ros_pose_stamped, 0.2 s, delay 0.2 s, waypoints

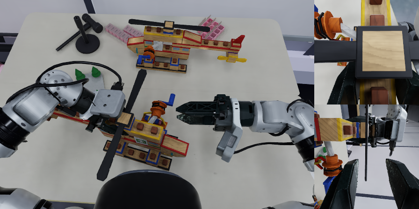R 227 -53 299, 5 99 -14, 2 13 99, 33. L 222 65 233, -21 -69 -69, -96 28 1, 31. Camera 63 -5 700, 42 1 -91, 1 -100 0
right_pose: {position: {x: 0.2273, y: -0.0534, z: 0.2989}, orientation: {x: 0.026, y: 0.753, z: 0.657, w: 0.012}}
right_gripper: {position: 0.0330}
left_pose: {position: {x: 0.2224, y: 0.0654, z: 0.2329}, orientation: {x: 0.554, y: -0.735, z: 0.231, w: 0.317}}
left_gripper: {position: 0.0314}

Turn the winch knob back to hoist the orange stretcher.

right_pose: {position: {x: 0.2195, y: -0.0512, z: 0.3017}, orientation: {x: 0.029, y: 0.749, z: 0.662, w: 0.005}}
right_gripper: {position: 0.0342}
left_pose: {position: {x: 0.2309, y: 0.0492, z: 0.1992}, orientation: {x: 0.551, y: -0.738, z: 0.232, w: 0.311}}
left_gripper: {position: 0.0000}
